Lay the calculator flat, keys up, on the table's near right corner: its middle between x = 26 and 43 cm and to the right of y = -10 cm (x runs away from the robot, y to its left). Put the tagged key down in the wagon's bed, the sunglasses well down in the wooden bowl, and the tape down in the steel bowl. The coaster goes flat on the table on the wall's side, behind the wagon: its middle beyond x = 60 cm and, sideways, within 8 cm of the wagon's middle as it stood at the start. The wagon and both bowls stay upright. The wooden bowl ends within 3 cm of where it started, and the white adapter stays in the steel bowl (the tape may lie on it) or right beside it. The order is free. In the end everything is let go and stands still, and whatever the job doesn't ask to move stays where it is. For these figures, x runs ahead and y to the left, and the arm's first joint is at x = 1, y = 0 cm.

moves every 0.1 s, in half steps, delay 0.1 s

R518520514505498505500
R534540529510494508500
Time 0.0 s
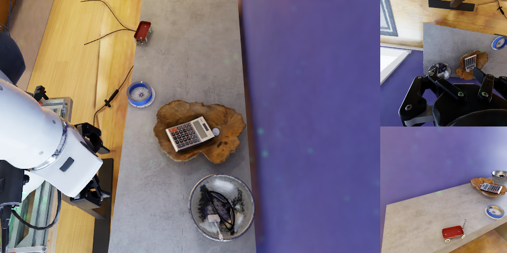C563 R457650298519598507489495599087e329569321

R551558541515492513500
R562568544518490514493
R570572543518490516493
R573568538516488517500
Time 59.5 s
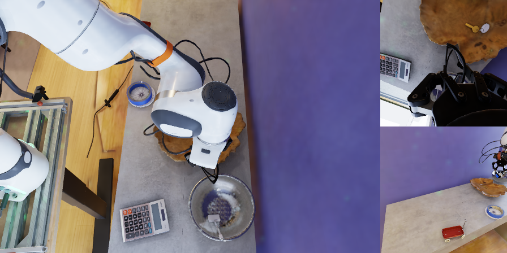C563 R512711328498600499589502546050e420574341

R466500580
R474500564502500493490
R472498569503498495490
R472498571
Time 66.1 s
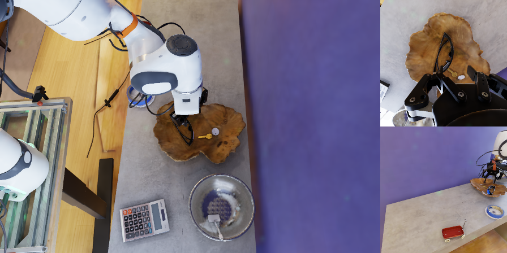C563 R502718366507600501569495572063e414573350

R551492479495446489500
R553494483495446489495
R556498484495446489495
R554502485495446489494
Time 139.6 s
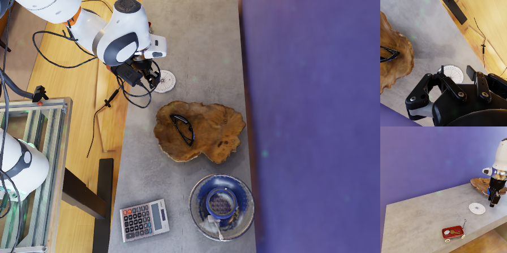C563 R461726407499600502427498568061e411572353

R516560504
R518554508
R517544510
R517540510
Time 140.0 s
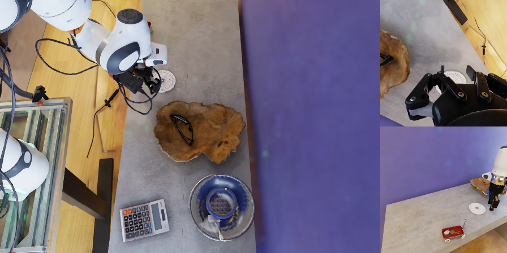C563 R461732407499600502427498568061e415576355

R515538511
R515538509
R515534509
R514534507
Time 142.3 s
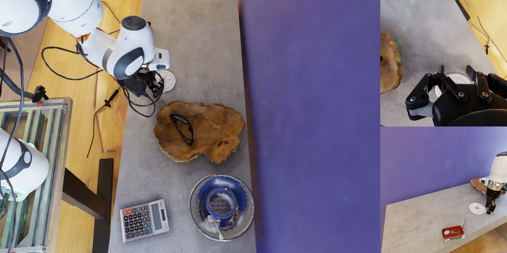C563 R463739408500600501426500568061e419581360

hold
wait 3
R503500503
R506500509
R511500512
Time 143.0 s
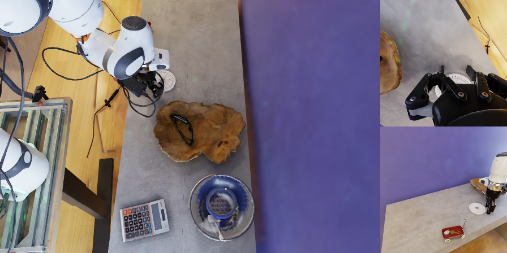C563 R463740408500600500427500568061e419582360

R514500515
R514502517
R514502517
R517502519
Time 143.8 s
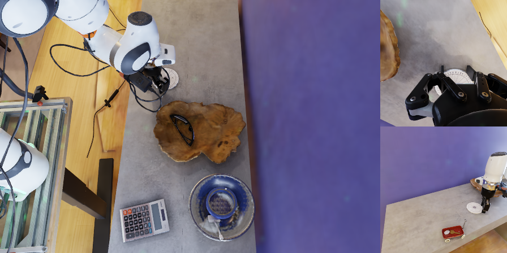C563 R469740413502600501426501568061e420584362

R522502532
R520502532
R521502534
R519502535
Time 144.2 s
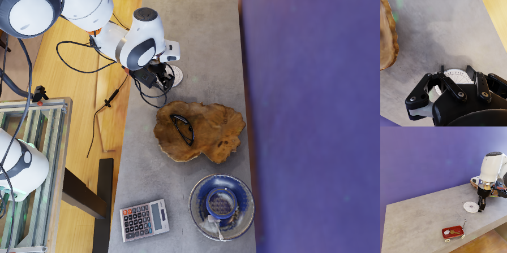C563 R473739417502600500426501568061e422586363

R519502535
R519502535
R519502536501500504500
R519502536
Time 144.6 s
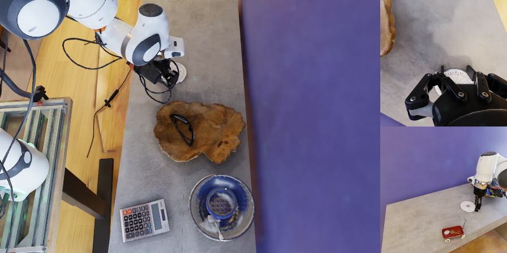C563 R477740421502600500426502567061e423588365

R519502536
R517502537
R519502536503500505500
R519502536
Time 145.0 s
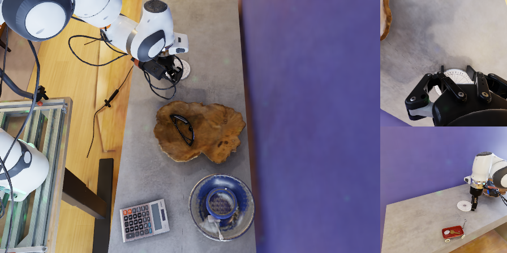C563 R481740425503600500426502567061e424591366

R519502536
R519502536
R519504536503500505500
R519504536
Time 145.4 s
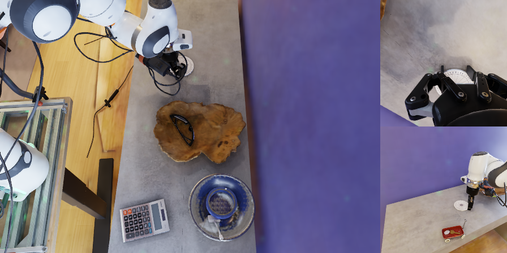C563 R484739429504600501426502567061e425593367

R517504537
R517502537503500505500
R518504539505500505500
R518502539505500505500
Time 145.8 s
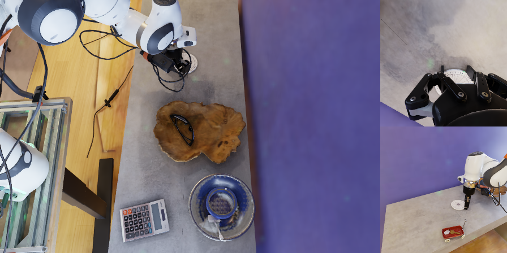C563 R489739433505600502426502568061e427596368

R518504539503500505500
R518504539503498505500
R500500500500500500500
R500500500
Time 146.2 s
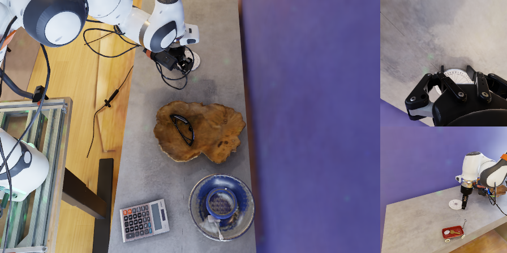C563 R491740436505600502426502568061e427598369

R494500493
R494500493
R498500499499500502500e501500498
R505500505499498506500e509510496
R508500508500496508500e514514497
R509500510500496508500e514514497
R507500511502496508500
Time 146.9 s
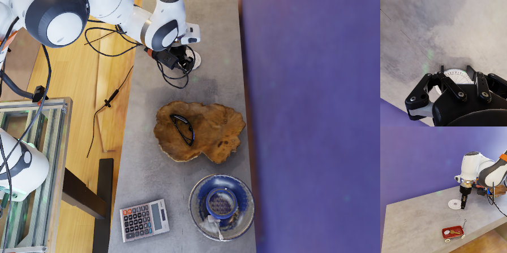C563 R492740436505600501426503568061e428599370

R502500510502498508500
R500500508504498507500
R498500507504498507500
R498500507504498507500
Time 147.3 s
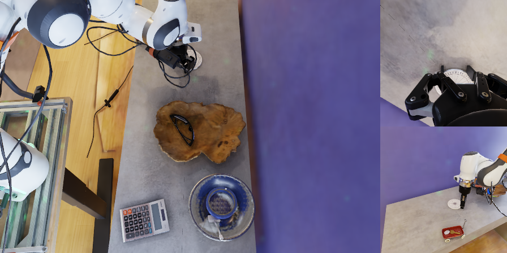C563 R492740437505600501426503568061e428600370

R498500507504498507500
R498500507504498507500
R498500507504498507500
R498500507504498507500
R498500507503498505500
R499500504
R497500505
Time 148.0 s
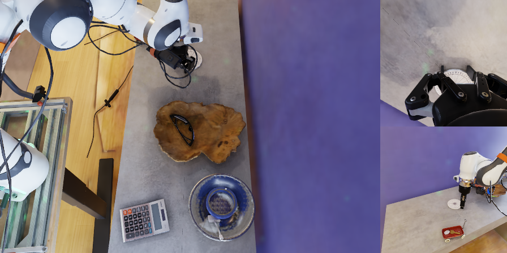C563 R492740437503600502426500567061e429600369

R497500503
R497498503
R499498506
R500498510
R506498515
R509500518
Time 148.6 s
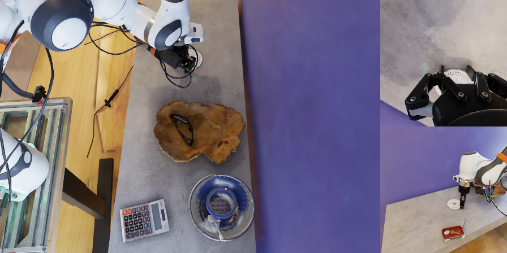C563 R493740437502600503426500567061e429601369

R511500520
R512500522
R514500525
R515500529
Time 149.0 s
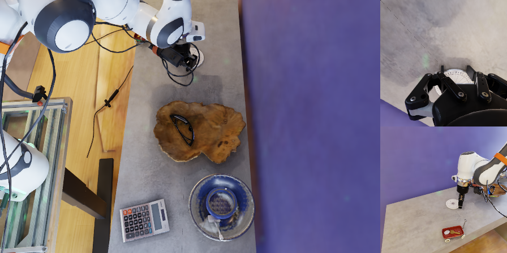C563 R495740440502600503426500567061e430603370

R518500531
R518500531
R518500531
R518502533
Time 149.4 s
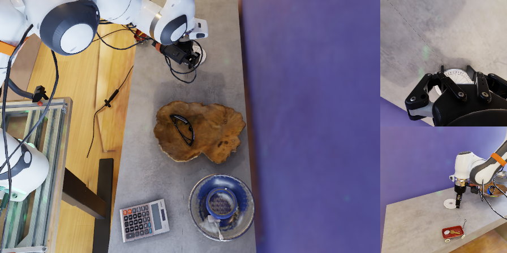C563 R497739443502600503426499567061e431605371

R516502533
R517502535
R517502535
R517500535
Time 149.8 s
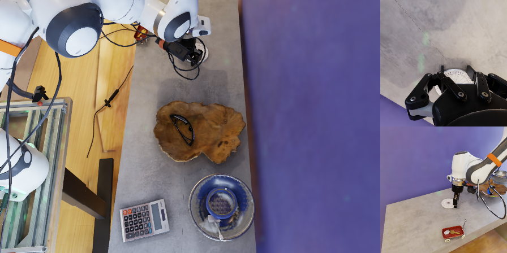C563 R500740446502600503426499567061e432608372

R519500535
R519500535
R519500536
R519502536501498498500
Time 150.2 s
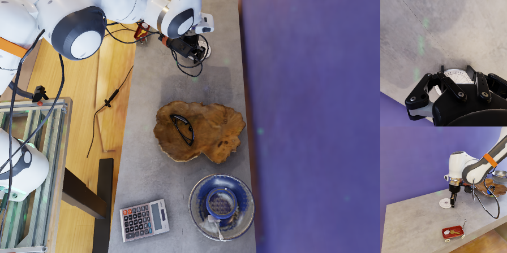C563 R502739449502600503426499567061e432612373

R517502537
R517502537
R517502537
R517500537
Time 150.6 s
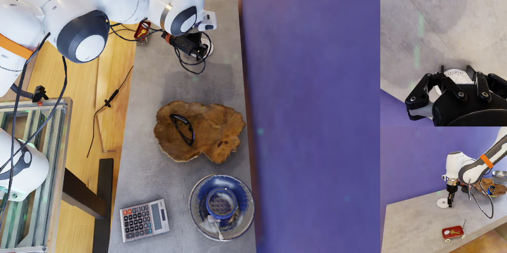C563 R505740453502600504426499567061e433616374

R517500537
R517500535
R514500532
R512500532
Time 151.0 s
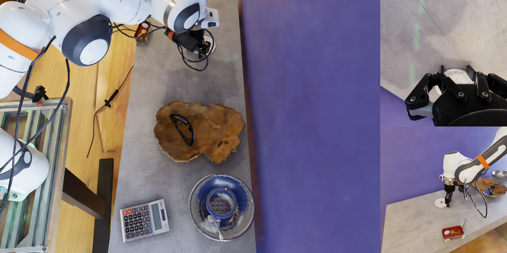C563 R508740456502600504426499567061e433621376

R512500530
R512500530
R509500527
R506500525
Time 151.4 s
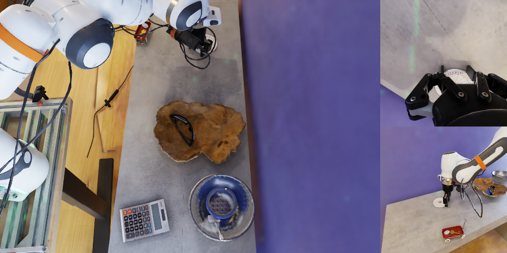C563 R509740458502600504426499567061e433624377

R503500522
R501500520
R500500516
R498500515
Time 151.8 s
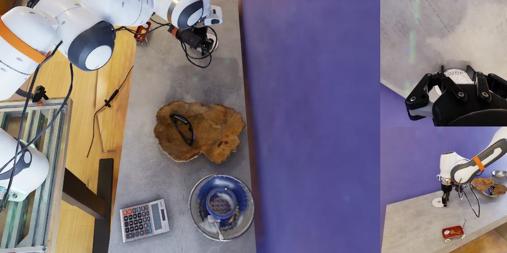C563 R510740459502600504426499567061e433626377

R497500513
R495500514
R495500514
R495500514
R497500511
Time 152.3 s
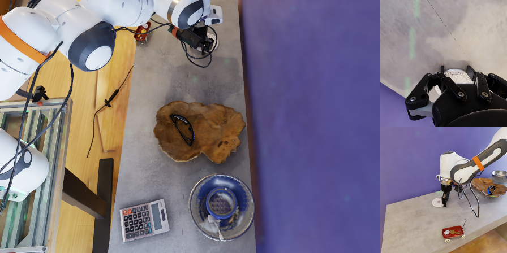C563 R511740460502600504426499567061e433627378

R498500509
R498500507
R499500506
R499500504
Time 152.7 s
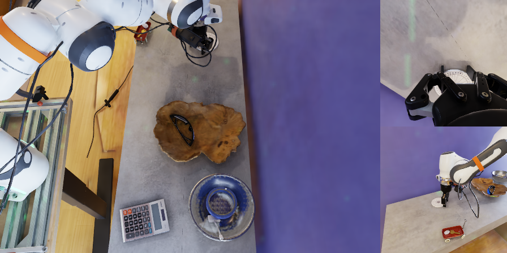C563 R510740461502600504426499567061e433627378

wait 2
R496480499
R493462496
R486436487
R480412476
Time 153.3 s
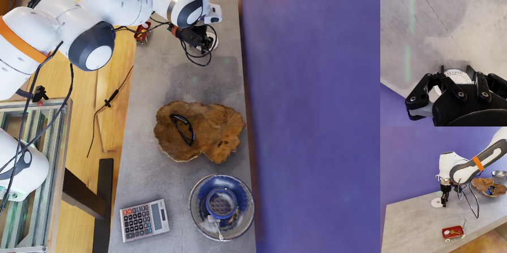C563 R510738462502600505426499567061e433625378

R463388460498500499511
R451372444498500500511
R442364430498500500516
R438362423498502500508
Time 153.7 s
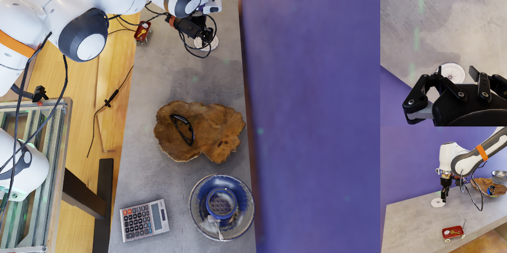C563 R509726461503600505425499566072e431615376

R432364418498502500515
R429368419498502500508
R438406431498502500506
R447442445
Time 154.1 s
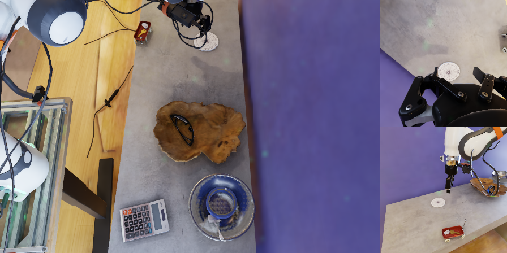C563 R504707454504600505425500566087e427598370

R458476457
R467494467
R475498473
R482496478
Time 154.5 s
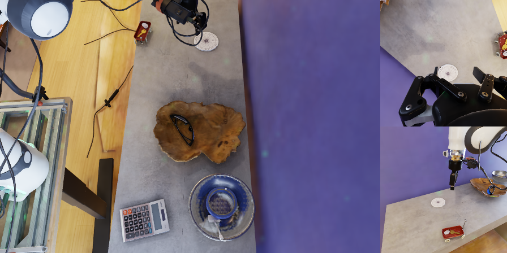C563 R500703451503600503425500566087e423591367

R485492481
R485492481
R484496483
R484498485
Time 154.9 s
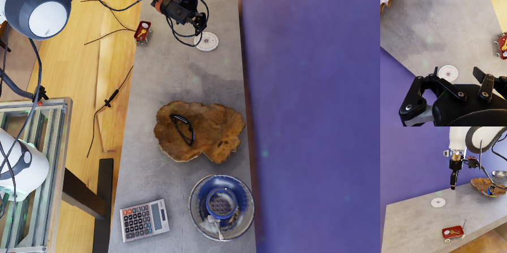C563 R501702450503600504425500566087e423590367

R485500487
R485500487
R485500487
R486500487
R486500487
R486500487
R486500487
R486500487
R486500487
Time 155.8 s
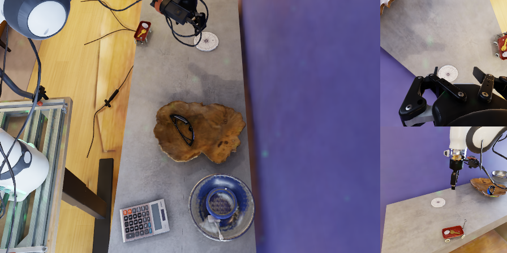C563 R500702450503600504425500566087e423590366

R489500490
R492500494
R497500497
hold
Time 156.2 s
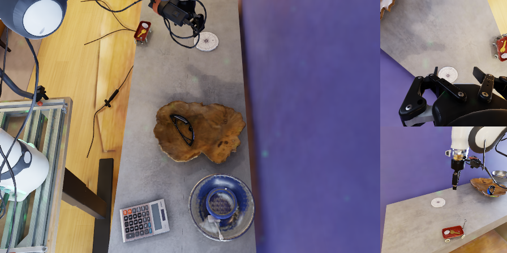C563 R499702448503600504425500567087e422588365

hold
hold
hold
hold
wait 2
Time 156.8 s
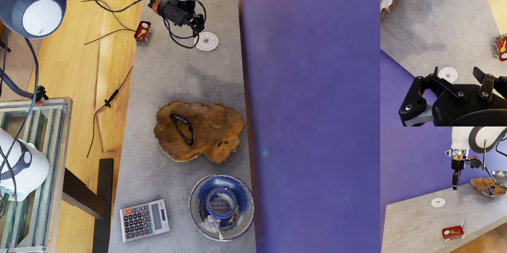C563 R498702448503600504426500567087e422588365

hold
hold
hold
hold
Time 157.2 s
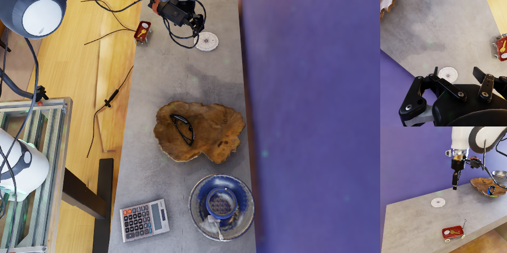C563 R498702448503600504426500567087e422588365

hold
hold
hold
hold
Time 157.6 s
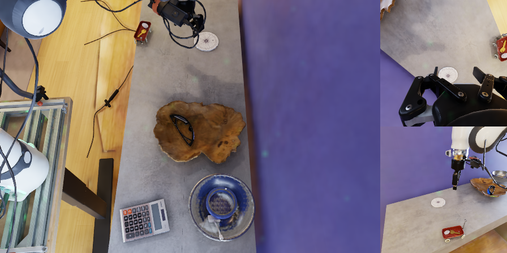C563 R498702448503600504426500567087e422588365

done
